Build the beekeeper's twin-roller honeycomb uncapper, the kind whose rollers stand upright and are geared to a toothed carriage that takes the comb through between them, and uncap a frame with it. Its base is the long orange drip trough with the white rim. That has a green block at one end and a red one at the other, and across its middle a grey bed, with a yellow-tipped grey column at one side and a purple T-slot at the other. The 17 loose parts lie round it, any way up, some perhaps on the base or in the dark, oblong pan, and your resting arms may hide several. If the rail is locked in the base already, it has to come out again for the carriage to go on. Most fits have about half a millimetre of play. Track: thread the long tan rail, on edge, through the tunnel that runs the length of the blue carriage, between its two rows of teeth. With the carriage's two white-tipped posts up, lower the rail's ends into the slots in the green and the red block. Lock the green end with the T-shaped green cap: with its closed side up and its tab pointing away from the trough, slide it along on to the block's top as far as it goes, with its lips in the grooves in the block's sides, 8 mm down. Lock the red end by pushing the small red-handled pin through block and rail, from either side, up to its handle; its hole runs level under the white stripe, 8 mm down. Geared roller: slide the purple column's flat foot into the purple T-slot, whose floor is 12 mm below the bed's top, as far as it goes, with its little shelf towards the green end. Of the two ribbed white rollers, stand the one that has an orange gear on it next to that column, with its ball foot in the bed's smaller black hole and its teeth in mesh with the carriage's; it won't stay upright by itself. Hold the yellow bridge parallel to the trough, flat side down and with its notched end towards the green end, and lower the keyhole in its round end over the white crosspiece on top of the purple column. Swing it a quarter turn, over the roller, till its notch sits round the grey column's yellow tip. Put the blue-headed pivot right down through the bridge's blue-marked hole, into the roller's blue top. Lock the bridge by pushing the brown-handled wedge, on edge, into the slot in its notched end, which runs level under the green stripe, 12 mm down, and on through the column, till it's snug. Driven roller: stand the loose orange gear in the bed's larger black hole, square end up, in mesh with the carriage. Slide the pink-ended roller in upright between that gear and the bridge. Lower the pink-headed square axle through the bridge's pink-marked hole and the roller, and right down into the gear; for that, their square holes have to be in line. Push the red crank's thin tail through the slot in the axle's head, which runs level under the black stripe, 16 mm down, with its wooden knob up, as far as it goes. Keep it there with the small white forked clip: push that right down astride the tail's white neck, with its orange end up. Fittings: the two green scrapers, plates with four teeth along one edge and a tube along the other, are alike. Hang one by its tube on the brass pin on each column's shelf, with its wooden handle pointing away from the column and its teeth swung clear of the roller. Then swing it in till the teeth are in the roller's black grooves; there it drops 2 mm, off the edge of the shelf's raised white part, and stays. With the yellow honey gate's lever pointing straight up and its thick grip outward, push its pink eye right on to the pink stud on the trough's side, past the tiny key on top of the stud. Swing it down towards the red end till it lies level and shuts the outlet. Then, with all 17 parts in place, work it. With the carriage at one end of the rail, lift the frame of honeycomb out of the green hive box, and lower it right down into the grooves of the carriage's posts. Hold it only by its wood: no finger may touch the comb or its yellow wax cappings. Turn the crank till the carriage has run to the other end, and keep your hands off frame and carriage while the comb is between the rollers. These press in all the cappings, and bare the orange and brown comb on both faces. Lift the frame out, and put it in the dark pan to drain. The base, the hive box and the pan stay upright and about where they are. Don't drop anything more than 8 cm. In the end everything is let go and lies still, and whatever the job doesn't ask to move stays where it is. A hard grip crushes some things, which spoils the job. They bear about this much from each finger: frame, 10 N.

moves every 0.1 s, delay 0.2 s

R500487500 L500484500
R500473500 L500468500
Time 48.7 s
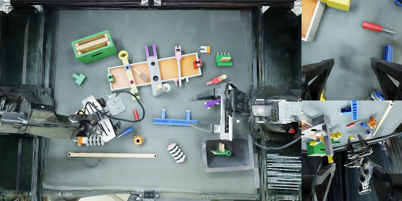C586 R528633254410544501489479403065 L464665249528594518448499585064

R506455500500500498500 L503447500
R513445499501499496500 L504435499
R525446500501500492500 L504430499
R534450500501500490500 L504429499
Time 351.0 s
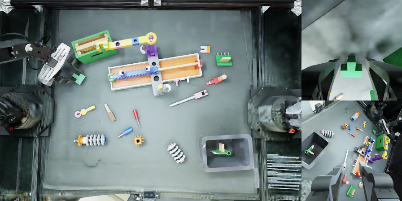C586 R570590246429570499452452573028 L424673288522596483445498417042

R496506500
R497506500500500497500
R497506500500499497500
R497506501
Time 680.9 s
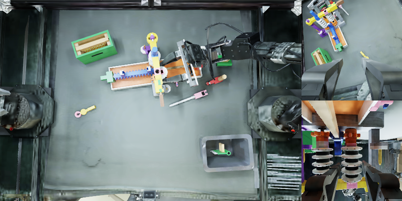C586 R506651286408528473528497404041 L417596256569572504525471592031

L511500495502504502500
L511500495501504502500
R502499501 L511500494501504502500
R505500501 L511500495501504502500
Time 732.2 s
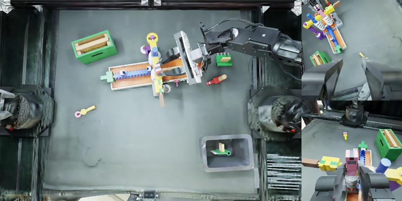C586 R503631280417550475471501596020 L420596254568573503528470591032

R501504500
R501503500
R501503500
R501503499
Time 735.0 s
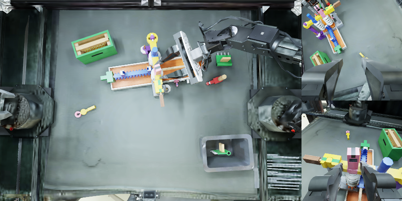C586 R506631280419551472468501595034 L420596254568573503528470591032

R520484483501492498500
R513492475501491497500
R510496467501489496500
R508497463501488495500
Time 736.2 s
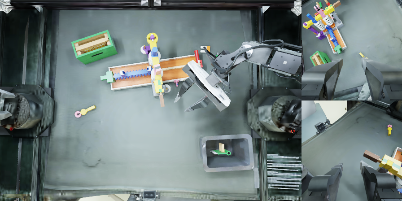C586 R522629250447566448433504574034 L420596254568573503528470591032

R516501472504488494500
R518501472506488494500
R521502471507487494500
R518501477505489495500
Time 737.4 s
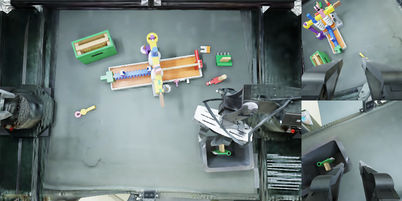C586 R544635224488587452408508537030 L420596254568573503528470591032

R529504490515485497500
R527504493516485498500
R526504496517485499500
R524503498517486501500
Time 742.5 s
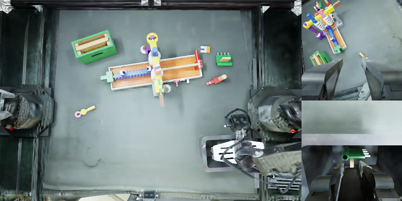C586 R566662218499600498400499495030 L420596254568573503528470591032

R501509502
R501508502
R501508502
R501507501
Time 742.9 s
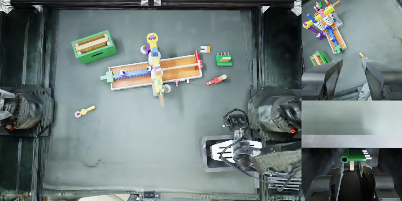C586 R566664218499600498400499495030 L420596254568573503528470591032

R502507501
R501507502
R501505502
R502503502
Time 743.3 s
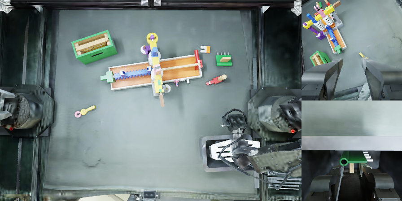C586 R566666218499600498400499495030 L420596254568573503528470591032

R502502502
R501501502
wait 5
R501501502
hold
hold
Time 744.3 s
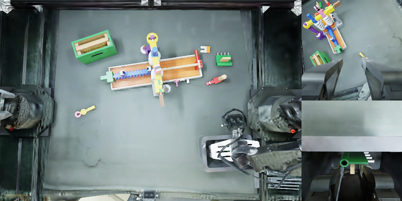C586 R567667218499600498400499495030 L420596254568573503528470591032

R500500500500500500471
R500500500500500500471
R500500500500500500485
R500500500500500500493
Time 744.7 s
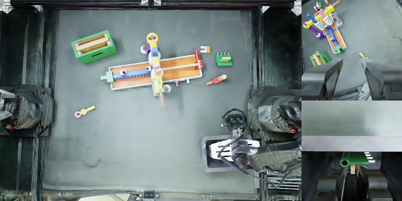C586 R567667218499600498400499495008 L420596254568573503528470591032

R500500500500500500493
R500500500500500500493
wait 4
R500484500
R500469500
R497449499
R495438497
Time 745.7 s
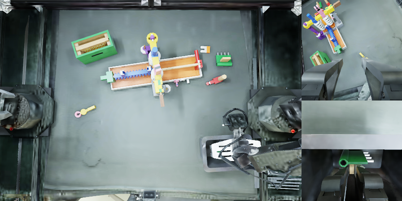C586 R568663218500600499400500495008 L420596254568573503528470591032

R496433498
R496432498
R488447503499508501493
R480463507499516501493
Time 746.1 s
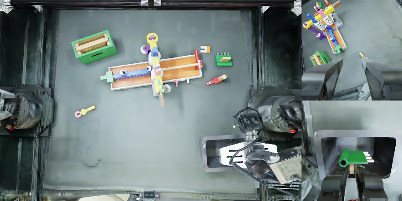C586 R567642218500600499400500496008 L420596254568573503528470591032

R474476512500521501493
R473484513500521501493
R473488515500521501493
R473490517500521501493
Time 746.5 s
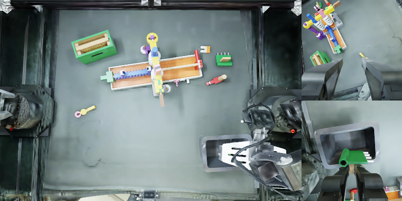C586 R560633222500600499401500517008 L420596254568573503528470591032

R473491519499522501493
R473491519499522502493
R474492520500522502493
R474494521500521501493
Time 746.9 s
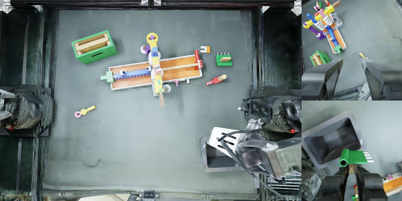C586 R551632228500600499410500543008 L420596254568573503528470591032

R474494523500521501493
R475494525500522502493
R476495526499522502493
R477496528499521502493
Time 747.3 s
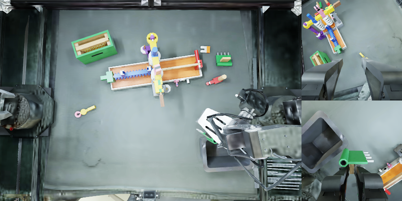C586 R542631236500600500424500565008 L420596254568573503528470591032

R477496529500522502493
R477496529500522502493
R478497531500521502493
R479497533500521502493
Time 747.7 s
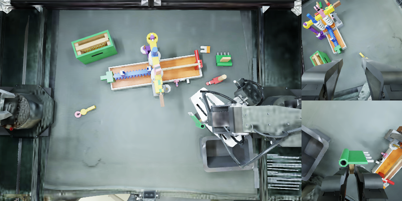C586 R534632246500600500444500583008 L420596254568573503528470591032

R480498534500522502493
R481499534500522503493
R481501535500522503493
R482502534500520502493
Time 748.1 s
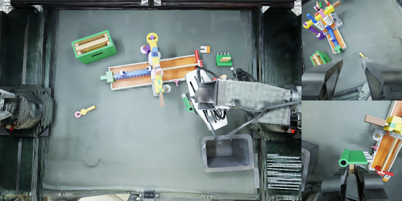C586 R528633258500600500468500595008 L420596254568573503528470591032

R486500524500514502493
R487501519500510502493
R486503515500509502493
R485503513500508502493
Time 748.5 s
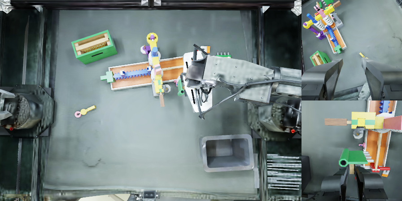C586 R523636268500600500487500599008 L420596254568573503528470591032

R487502513500507502493
R490498508500504503493
R491498504500503502493
R490498501
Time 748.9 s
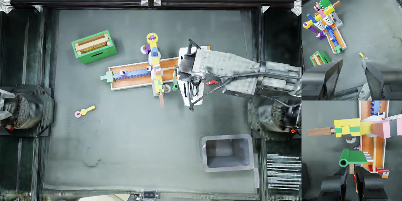C586 R520639272501600500495500600008 L420596254568573503528470591032

R489499500
R490499500
R491497500
R491497499
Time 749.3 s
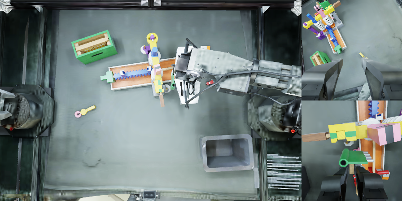C586 R518641273501600500496500600008 L420596254568573503528470591032

R490497499
R492496498
R493495499
R494493498
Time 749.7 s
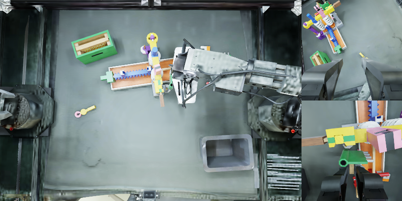C586 R517642273501600500497500600008 L420596254568573503528470591032

R494493498
R494493498
R495494498
R495493498
R495493498
R495493498
R495493498
R495493498
R496495498
R497495499
R498497499
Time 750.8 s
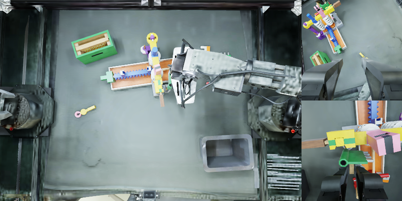C586 R516641273500600500497500600008 L420596254568573503528470591032

R498497500
R499497500
R499498500
R499498500
R499498500
R499498500
R500498500
R499498500
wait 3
R499500500
R499502499
R498503499501500501493
R499504499
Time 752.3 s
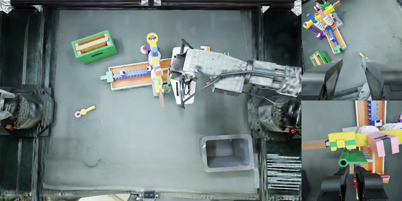C586 R515641273499600500497500600008 L420596254568573503528470591032

R501504499
R503504500
R503504499
R503504499
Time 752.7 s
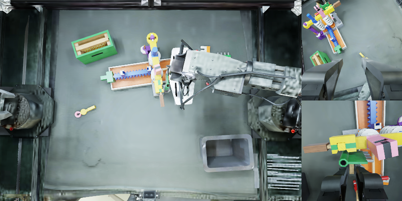C586 R514641272497600501497499600008 L420596254568573503528470591032

R503504499
R503504499
R503504499
R504504500
R503503500
R502502500
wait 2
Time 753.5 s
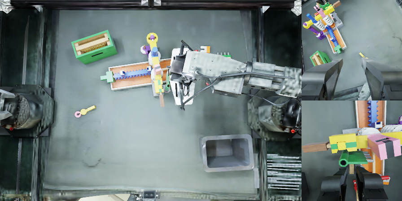C586 R514641272498600501497499600008 L420596254568573503528470591032

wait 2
R501503500
R501504500
R501505501
R500505501
R500503501
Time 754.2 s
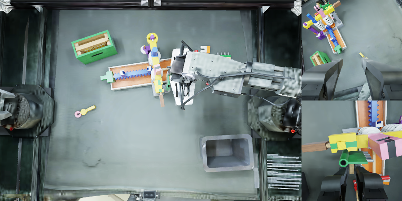C586 R515642272498600501497499600008 L420596254568573503528470591032

R500503500
R500502500
R501502500
R501502500
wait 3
R500504500
R500507501
R500507501
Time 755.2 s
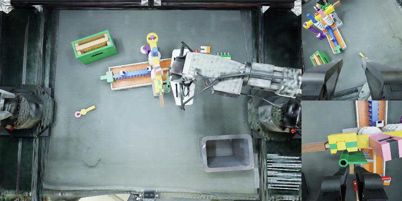C586 R515643272498600501497499600008 L420596254568573503528470591032

R500507500
R500509500
R501508500
R501507500
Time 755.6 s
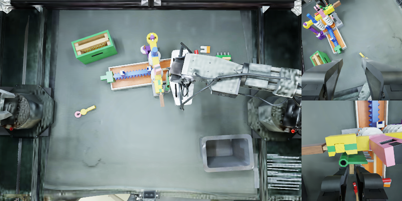C586 R515646273498600501497499600008 L420596254568573503528470591032

R501508500
R500507500
R501506500
R501506500
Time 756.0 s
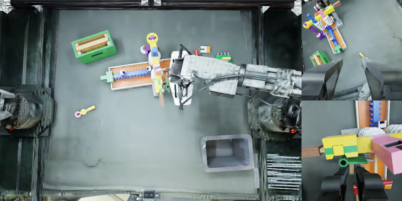C586 R515648273498600501497499600008 L420596254568573503528470591032

R500505500
R501505500
R501504500
R501502500
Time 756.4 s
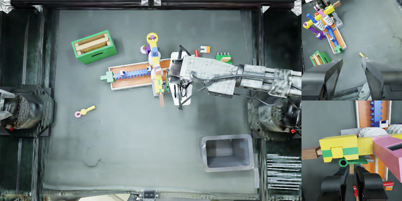C586 R515650273498600501497499600008 L420596254568573503528470591032

hold
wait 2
R501501500500500500514
R501501500500500500505
hold
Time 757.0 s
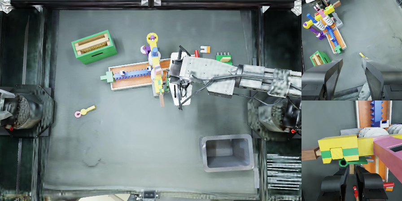C586 R515650273498600501497499600010 L420596254568573503528470591032

hold
hold
hold
hold
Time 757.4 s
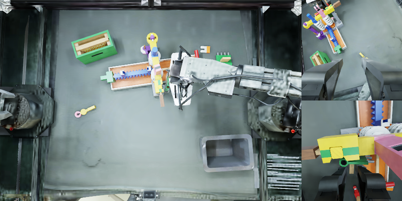C586 R515650272498600501497499600013 L420596254568573503528470591032

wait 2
R500498500
R500498500499500499500
R499498501499495501500
R497498503499490504500
R496498504499488506500
R497497505499488506500
R497496505499489506500
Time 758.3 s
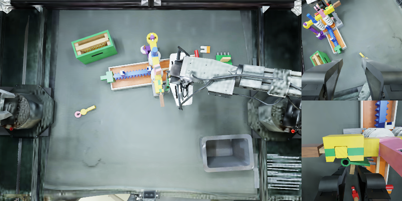C586 R515651272496600499486500599013 L420596254568573503528470591032

R497496504499489506500
R496496504499488507500
R496496504499488507500
R497496505499488505500
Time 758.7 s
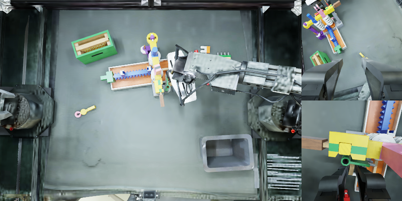C586 R515651272491600497471500596013 L420596254568573503528470591032

R497496504499488504500
R497496504500489502500
R496497504500489502500
R496497504500492501500
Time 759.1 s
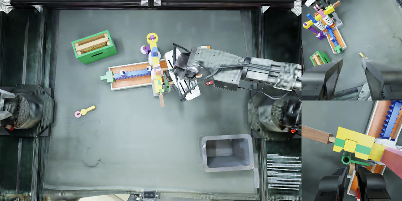C586 R515650273488599494456500590013 L420596254568573503528470591032

R496497504500497501500
R496498503
R495497503
R495497503
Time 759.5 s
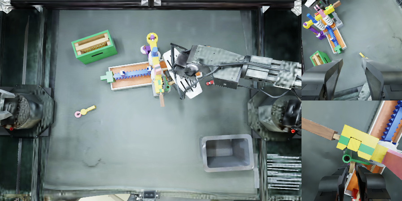C586 R515650273488599493450500587013 L420596254568573503528470591032

R495497503
R495498503
R495498503
R497498502
R498498502
R498498502
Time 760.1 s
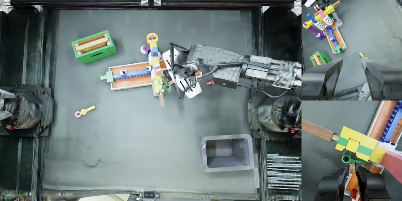C586 R515650273488599493450500587013 L420596254568573503528470591032

R498498502
R498498502
R498498502
R498498502
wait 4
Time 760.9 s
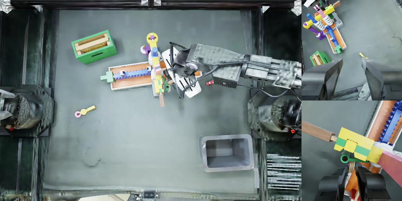C586 R514649273487599493450499587013 L420596254568573503528470591032

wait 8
R501501500500500500509
R501501500500500500509
R501500500500500500505
hold
hold
hold
